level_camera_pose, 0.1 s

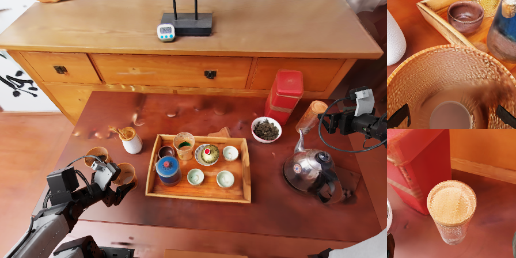R 458 543 422, -24 54 81, 96 1 27, 97. L -255 653 243, 56 54 62, 75 -1 -67, 71. Camera 698, -2 83 56, 100 3 0
R614636355476554581596501527097 L436663311556554562575499433071

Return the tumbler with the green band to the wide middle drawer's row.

R614636355476554581596501527098 L436662311557554563574499433066
